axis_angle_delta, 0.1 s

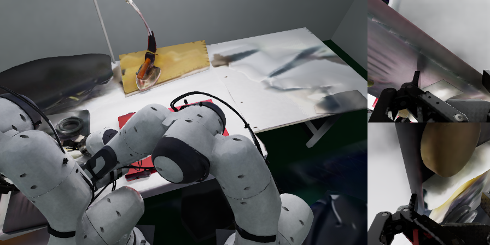R 342 470 107, 24 68 -69, -16 73 66, 88. L 194 670 89, 21 -51 -84, 62 73 -29, 88. Camera -103 -2 957, 58 3 -81, 5 -100 0

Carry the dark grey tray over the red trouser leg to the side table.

right position: -0.2 -0.4 1.4; rotation: 0.92 0.10 0.37 1.4
left position: 1.3 -3.1 0.7; rotation: -0.75 -0.54 -0.39 1.6
